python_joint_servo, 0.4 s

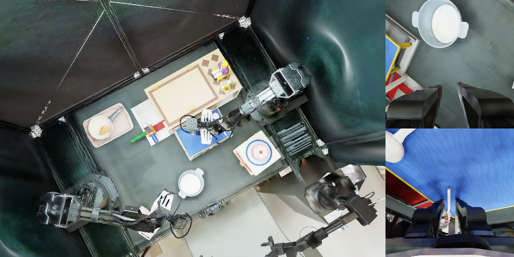R joints 2 -5 40 -37 32 62, 48 -95 104, 30 44 -85, -85 52 -3, 18. L joints -39 -5 14 20 76 12, -152 158 211, 20 -28 -94, -53 77 -34, 17. Camera -109 9 1459, 12 -7 -99, -48 -88 0
right.servo_j([0.035, -0.084, 0.706, -0.644, 0.560, 1.079])
right.gripper.move(0.018)
left.servo_j([-0.680, -0.086, 0.252, 0.347, 1.327, 0.206])
left.gripper.move(0.017)

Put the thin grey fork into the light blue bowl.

right.servo_j([0.032, -0.093, 0.714, -0.643, 0.561, 1.078])
right.gripper.move(0.007)
